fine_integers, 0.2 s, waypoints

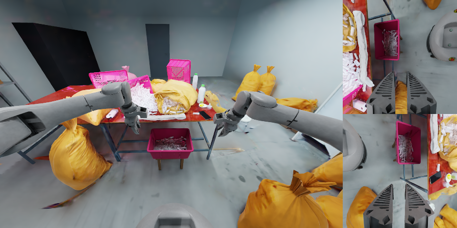R 574 -308 156, 37 0 -93, 93 -2 37, 42. L 589 253 168, 26 0 -97, -97 -2 -26, 42. Base. Camera 47 24 659, 83 0 -55, 0 -100 0
57416,-30839,15617,20414,19939,3930,4194,58915,25290,16808,-21005,20656,-2805,4189,0,0,0

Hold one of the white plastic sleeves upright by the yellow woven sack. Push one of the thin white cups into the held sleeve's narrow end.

57740,-31048,16211,20144,20216,3723,4201,59272,25523,17561,-20784,20802,-2704,4167,0,0,1
